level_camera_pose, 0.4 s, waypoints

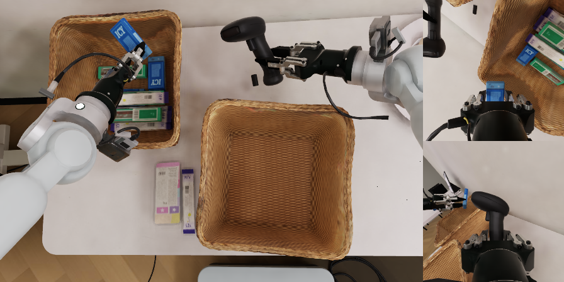R 35 725 288, -87 40 29, 48 52 71, 35. L -226 682 294, 17 57 80, -76 60 -26, 43. Camera 905, -10 98 15, 99 10 0
R509681322413540529548552571035 L443671323517557580424560474043

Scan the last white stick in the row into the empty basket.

R509681322413540529548552571000 L434680325496570571452561437039
